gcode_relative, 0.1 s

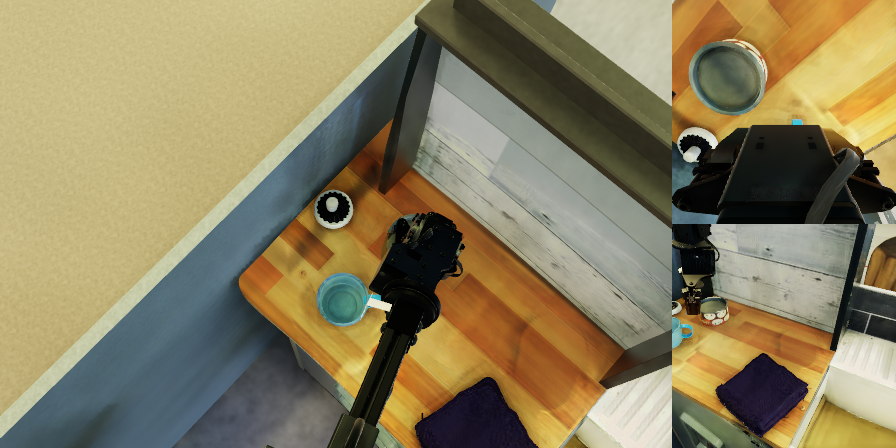R 341 132 76, -7 11 -99, -69 -72 -4, 39. Camera 153 55 895, 22 19 -96, 66 -75 0

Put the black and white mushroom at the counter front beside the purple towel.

G91 G1 X1.3 Y9.7 Z0.1 A0.4 B-0.1 C-3.9 S35.5
